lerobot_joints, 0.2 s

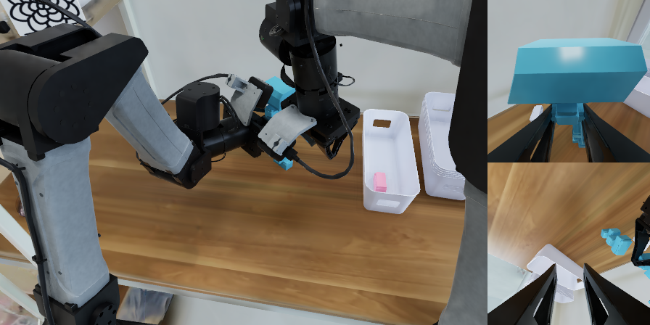R joints 33 106 92 -76 11 -101, 307 -68 145, 10 -16 -98, 72 69 -4, 40. L joints -19 110 37 58 23 6, 416 21 110, 72 -65 -23, -67 -74 -1, 39. Camera -109 -23 539, 68 15 -72, 14 -99 -7
{"right_j1.pos": 33.2, "right_j2.pos": 106.0, "right_j3.pos": 91.8, "right_j4.pos": -75.8, "right_j5.pos": 11.1, "right_j6.pos": -100.6, "right_grip.pos": 40, "left_j1.pos": -18.6, "left_j2.pos": 109.6, "left_j3.pos": 37.0, "left_j4.pos": 58.5, "left_j5.pos": 22.9, "left_j6.pos": 6.0, "left_grip.pos": 39}

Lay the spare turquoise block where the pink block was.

{"right_j1.pos": 32.4, "right_j2.pos": 104.2, "right_j3.pos": 90.3, "right_j4.pos": -75.6, "right_j5.pos": 11.1, "right_j6.pos": -101.7, "right_grip.pos": 41, "left_j1.pos": -20.6, "left_j2.pos": 108.1, "left_j3.pos": 34.8, "left_j4.pos": 60.5, "left_j5.pos": 20.7, "left_j6.pos": 4.5, "left_grip.pos": 35}
